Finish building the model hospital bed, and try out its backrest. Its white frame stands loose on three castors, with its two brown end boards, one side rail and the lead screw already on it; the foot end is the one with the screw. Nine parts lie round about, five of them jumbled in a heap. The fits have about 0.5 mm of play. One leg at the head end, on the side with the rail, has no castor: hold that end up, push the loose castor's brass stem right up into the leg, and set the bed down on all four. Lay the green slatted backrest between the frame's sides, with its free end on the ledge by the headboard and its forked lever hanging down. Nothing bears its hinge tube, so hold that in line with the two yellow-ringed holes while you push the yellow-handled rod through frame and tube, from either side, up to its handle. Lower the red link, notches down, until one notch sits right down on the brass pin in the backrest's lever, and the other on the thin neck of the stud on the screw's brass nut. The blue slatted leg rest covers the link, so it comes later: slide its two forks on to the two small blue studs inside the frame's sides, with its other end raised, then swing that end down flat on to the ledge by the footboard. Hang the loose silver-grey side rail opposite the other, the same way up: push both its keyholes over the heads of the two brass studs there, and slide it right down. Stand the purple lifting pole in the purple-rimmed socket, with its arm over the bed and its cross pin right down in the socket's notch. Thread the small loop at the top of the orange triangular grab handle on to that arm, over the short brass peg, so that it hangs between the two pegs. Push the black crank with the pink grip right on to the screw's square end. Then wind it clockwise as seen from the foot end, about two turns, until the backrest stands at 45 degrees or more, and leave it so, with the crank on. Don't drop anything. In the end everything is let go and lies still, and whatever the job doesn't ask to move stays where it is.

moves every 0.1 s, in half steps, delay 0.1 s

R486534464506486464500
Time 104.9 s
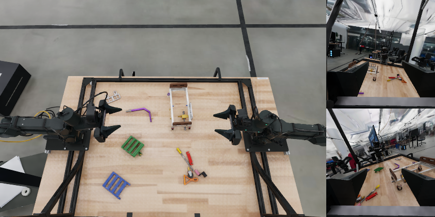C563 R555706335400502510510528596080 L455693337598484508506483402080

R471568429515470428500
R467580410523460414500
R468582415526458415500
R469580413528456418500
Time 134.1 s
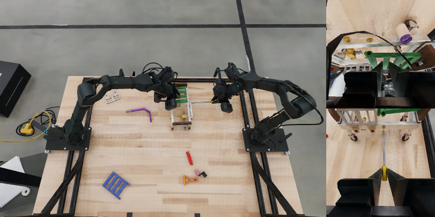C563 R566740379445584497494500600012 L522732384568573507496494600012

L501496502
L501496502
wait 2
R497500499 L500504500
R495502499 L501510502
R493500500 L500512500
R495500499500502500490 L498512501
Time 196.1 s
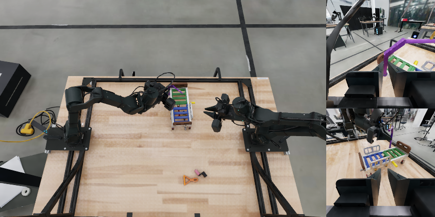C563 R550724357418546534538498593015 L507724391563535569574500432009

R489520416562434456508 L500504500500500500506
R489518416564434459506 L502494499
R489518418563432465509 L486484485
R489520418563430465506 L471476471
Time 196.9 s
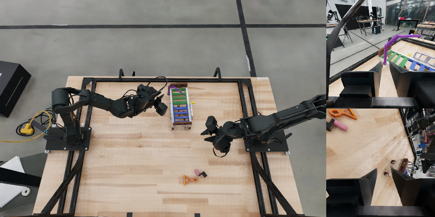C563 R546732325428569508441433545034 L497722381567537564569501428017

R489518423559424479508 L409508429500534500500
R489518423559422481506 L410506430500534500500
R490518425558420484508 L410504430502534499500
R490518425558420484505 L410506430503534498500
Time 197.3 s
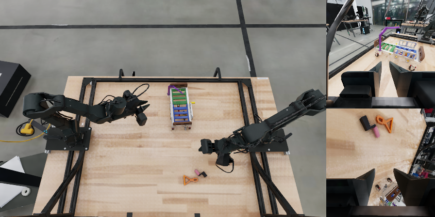C563 R544735309436577501424438480044 L479723367580537547551500414017

R490518425556420485506 L410506430503534498500
R488514426556420488500 L410506430503534498500
R491516426554418489500 L447504457501522497500
R491516426555416491500 L482502485502508499500
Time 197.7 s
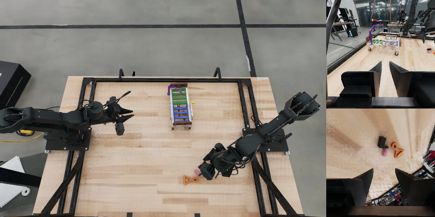C563 R542739294445583498448464422050 L462724354589536528530501405017

R491516426553416492500 L500494500
R489516427553416492500 L502496499
R493510457532450495500
R496504486511484498500
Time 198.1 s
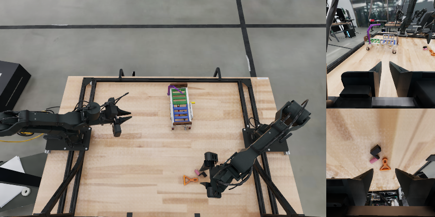C563 R541742280451587499499498400051 L460724353590535527528502404017

hold
hold
hold
hold
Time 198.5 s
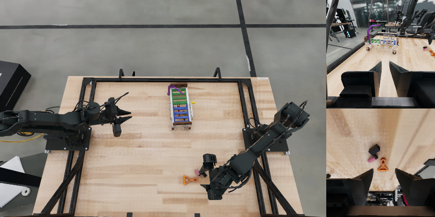C563 R541743280451587499502500400051 L460723354590535527528502404017

R490510499501500502490
R480522498501498502490
R475528501500500500484
R475526501500500500489
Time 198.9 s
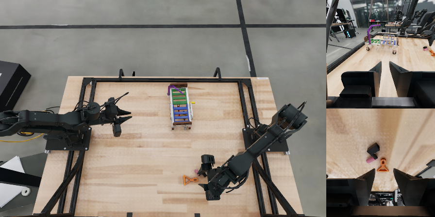C563 R538745280451587499502501400040 L460723354590535527528502404017

R479524501500500500489
R484522500500500500494
R490520499
R493518500
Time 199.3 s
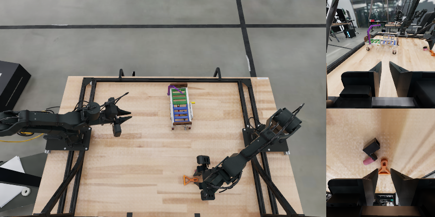C563 R535750280451587499502501400027 L460723354590535527528502404017

R497518499
R498518501
R498512501
R498504501
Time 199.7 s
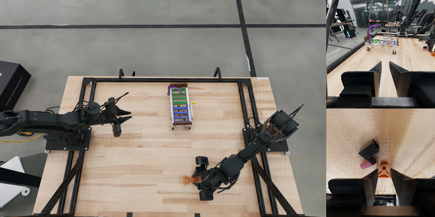C563 R534753280451587499502500400027 L460723354590535527528502404017

R500500500500500500474
R500500500500500500474
R500500500500500500486
R500500500500500500486
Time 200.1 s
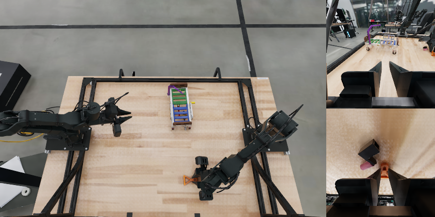C563 R534754280451587499502501400015 L460723354590535527528502404017

R500500500500500500486
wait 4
R503480501
R505460501498502501490
R500434528484530505490
R500420554470556508490
R495416573459576513490
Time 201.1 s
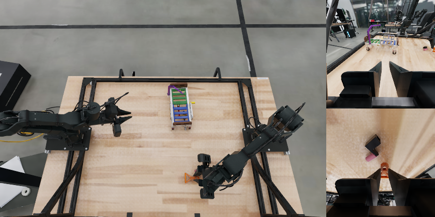C563 R534744283449586500490494401015 L460723354590535527528502404017

R496424579457582514490
R495430582454584516490
R496434584453584519490
R496442584451582520490
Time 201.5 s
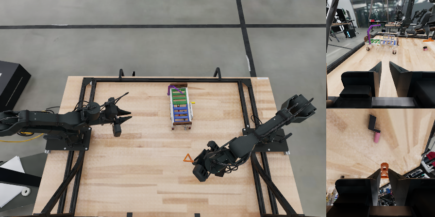C563 R533729298442581506442464427015 L460723354590535527528502404017

R495444585451582522490
R495450585449580524490
R495454582450580525490
R495462582449578528490
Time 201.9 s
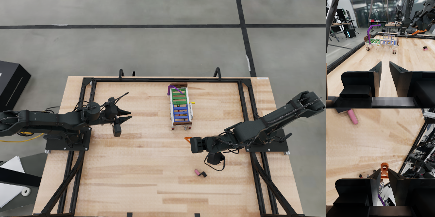C563 R531718315435575515424437485015 L460723354590534527528502404017

R495464582448578531490
R496470586448576533490
R496474584449576535490
R496480584448574538490
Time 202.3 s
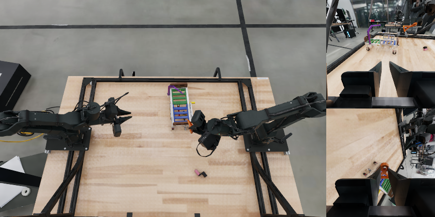C563 R530711332431567526447428546015 L460723354590534527528502404017

R496482584449572540490
R495490585448572542490
R495492585450570546490
R495500585450568549490
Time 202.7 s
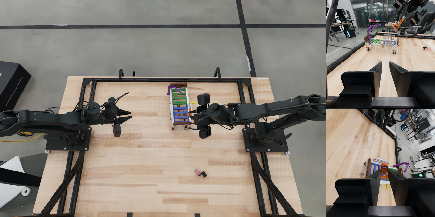C563 R529708349430559540500444583015 L460723354590534527528502404017

R496506586451568550490
R495518585453566554490
R495528585454564555490
R490522564469542537490
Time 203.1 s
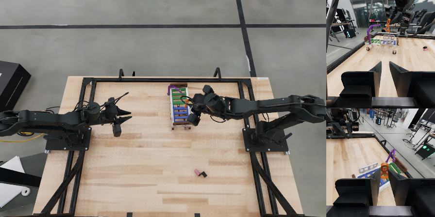C563 R527710366433551554554483583015 L460723354590534527528502404017

R485512541483522519490
R489506516496506505490
R496502505
hold
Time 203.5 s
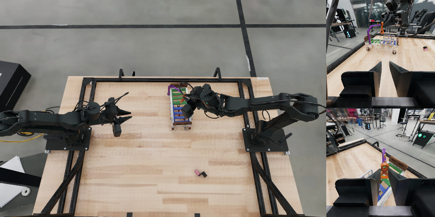C563 R525713373435548559567500574015 L460723354590534527528502404017

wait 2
R500500504
R497500507
R495498508501498502490
R497500507
R499500505
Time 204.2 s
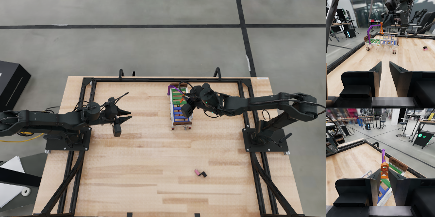C563 R525713374435548559567500574015 L460723354590534527528502404017

hold
hold
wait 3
R500500500499498498490
R498498501
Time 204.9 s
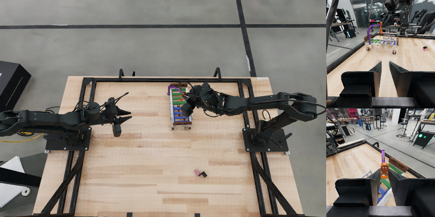C563 R525713375435548559567500575015 L460723354590534527528502404017

R495498503
R493498504
R496500505
R492500507
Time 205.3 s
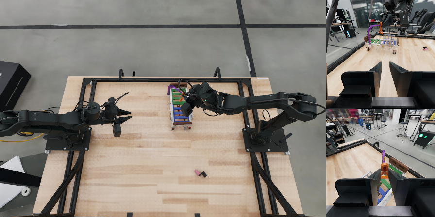C563 R524713375434548558566500575015 L460723354590535527528502404017

R489498509
R489498509
R489500509
R494500506
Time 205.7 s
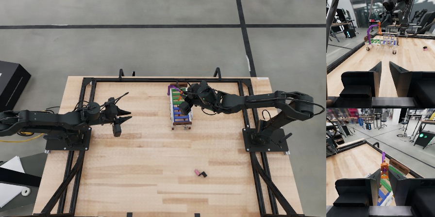C563 R522713377434548558566500575015 L460723354590535527528502404017

R498500504
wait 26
R500502500
R500504500
R500508500
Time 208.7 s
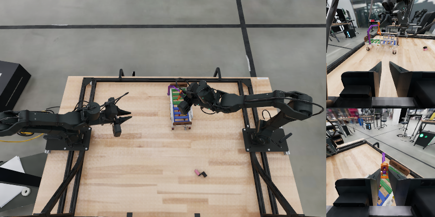C563 R522713377434548558566500575015 L460723354590534527528502404017

R500508500503502501490
R500504500503502501514
R500502500500500500511
R501502502500500500509
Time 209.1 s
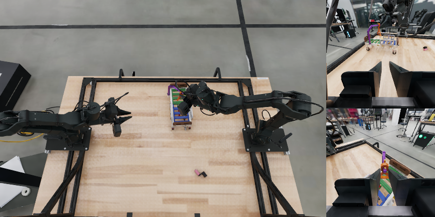C563 R521714377435548559567499575021 L460723354590534527528502404017

hold
hold
hold
hold
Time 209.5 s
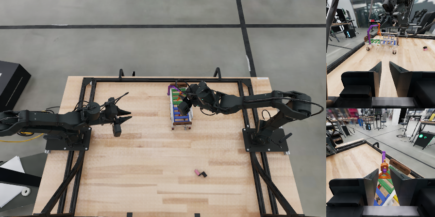C563 R521715377434548559566499575025 L460723354590534527528502404017

hold
R515488486
R530478473
R534486456503488486500
R529498448506476475500
R523516433513454460505
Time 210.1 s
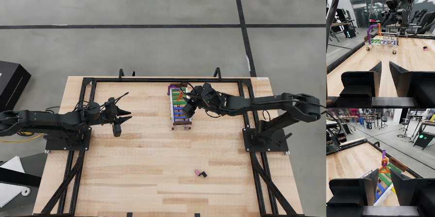C563 R527712371434550556563495578025 L460723354590534527528502404017

R518528422518438448505
R517534415520430444506
R517532415521428446500
R517532415520426451506
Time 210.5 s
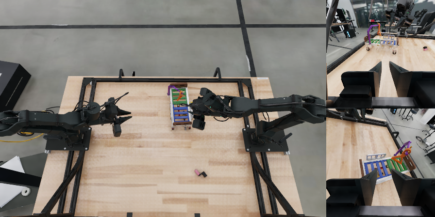C563 R531717356436568535519470593032 L460723354590534527528502404017

R515532416517424455500
R516534414514420457506
R518532413513420460500
R519534414512418462506
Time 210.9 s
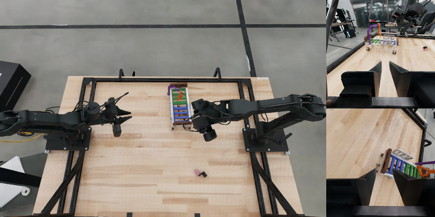C563 R534723339447584511459463583039 L460723354590534527528502404017

R520534413509416464500
R519532412506414466506
R518532410502414468500
R518532410497412472505
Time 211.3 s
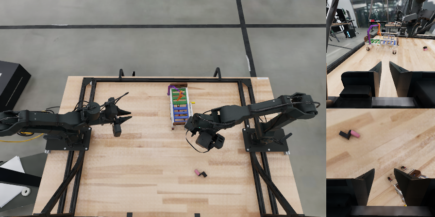C563 R538730321469595491413475542046 L460723354590534527528502404017

R520532409494412474500
R522534408490412476500
R522534408487414478500
R523534405482412478500
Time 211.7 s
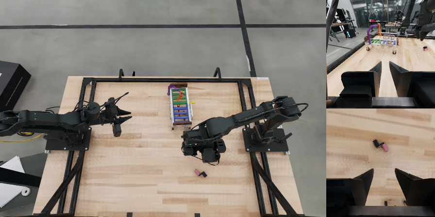C563 R542736303498597475401494484049 L460723354590534527528502404017

R522534403478414478500
R515520442485448486500
R506506483495482496500
hold
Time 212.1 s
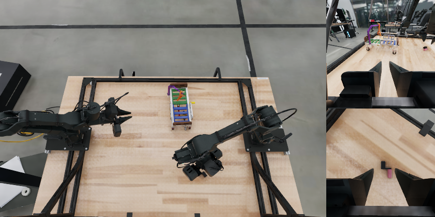C563 R546742289523592469419500442049 L460723354590534527528502404017

hold
hold
hold
hold
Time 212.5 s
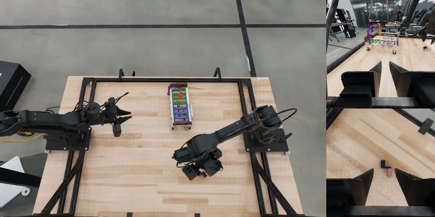C563 R545742289522593469418500442049 L460723354590534527528502404017

R506512494500502500491
R509524488499502498491
R512530486499500498483
R511528484500500500488
R511526487500500500488
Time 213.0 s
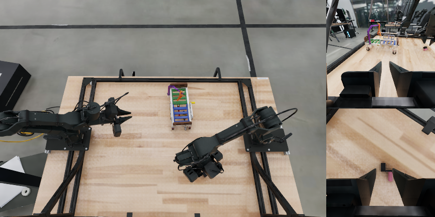C563 R547746287522592469418500443034 L460723354590534527528502404017

R506524490500500500494
R504522495
R502520496
R503520498
